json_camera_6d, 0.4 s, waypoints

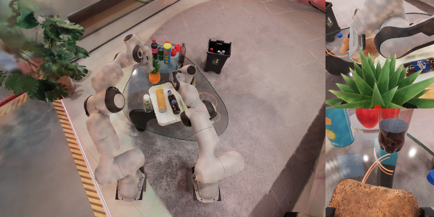R 182 -332 1552, -11 -17 98, 98 -18 8, 77. L -69 -320 1263, 50 39 77, 6 87 -49, 44. Camera 1251, 0 -49 -87
{"right": {"position": [0.182, -0.332, 1.552], "rotation": [-0.159, -0.969, -0.189, 0.981, -0.176, 0.078], "gripper": 0.077}, "left": {"position": [-0.069, -0.320, 1.263], "rotation": [0.863, -0.291, -0.413, 0.061, 0.871, -0.487], "gripper": 0.044}}

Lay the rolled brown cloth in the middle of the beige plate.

{"right": {"position": [0.196, -0.322, 1.504], "rotation": [-0.136, -0.974, -0.183, 0.986, -0.151, 0.073], "gripper": 0.078}, "left": {"position": [-0.069, -0.320, 1.263], "rotation": [0.863, -0.291, -0.413, 0.061, 0.872, -0.486], "gripper": 0.038}}
